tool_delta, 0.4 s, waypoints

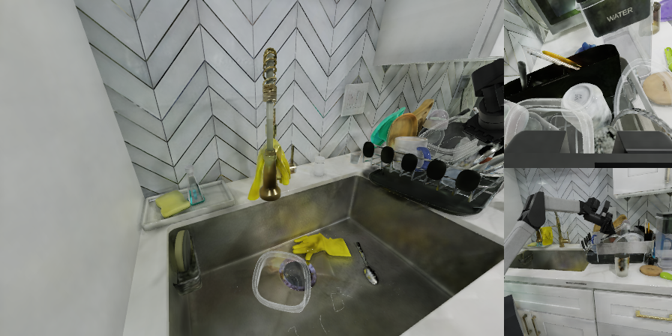R 630 199 511, 74 46 50, 35 38 -86, 10. Camera 600, -2 44 90, 100 5 0

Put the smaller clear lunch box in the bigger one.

R581499391507499502490
